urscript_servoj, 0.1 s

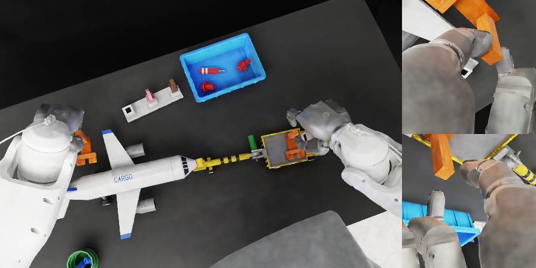R joints -1 -52 73 122 -129 30 -24, 356 -221 107, 5 11 -99, -99 16 -3, 28, tips -43 -80 196, -38 -114 195, -19 -80 96, 0 -82 92, 20 -87 81. L joints 77 -52 6 82 -117 35 -4, 521 264 132, -10 15 -98, 99 -7 -12, 8, tips -38 92 190, -38 109 193, -17 78 100, 1 80 93, 21 83 84. Camera 256 60 998, 19 -7 -98, -35 -94 0
servoj([-0.0203, -0.9099, 1.2713, 2.1257, -2.2581, 0.5211, -0.4261]) # right
rq_move(179) # right
set_thumb([-0.043, -0.080, 0.196]) # right
set_index([-0.038, -0.114, 0.195]) # right
set_middle([-0.019, -0.080, 0.096]) # right
set_ring([0.000, -0.082, 0.092]) # right
set_little([0.020, -0.087, 0.081]) # right
servoj([1.3377, -0.9038, 0.1100, 1.4232, -2.0368, 0.6111, -0.0709]) # left
rq_move(233) # left
set_thumb([-0.038, 0.092, 0.190]) # left
set_index([-0.038, 0.109, 0.193]) # left
set_middle([-0.017, 0.078, 0.100]) # left
set_ring([0.001, 0.080, 0.093]) # left
set_little([0.021, 0.083, 0.084]) # left

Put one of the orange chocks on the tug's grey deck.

rq_move(173) # right
set_thumb([-0.042, -0.081, 0.195]) # right
set_index([-0.038, -0.114, 0.194]) # right
set_little([0.020, -0.088, 0.081]) # right
servoj([1.3498, -0.8870, 0.0962, 1.4358, -2.0471, 0.5994, -0.0585]) # left
rq_move(255) # left
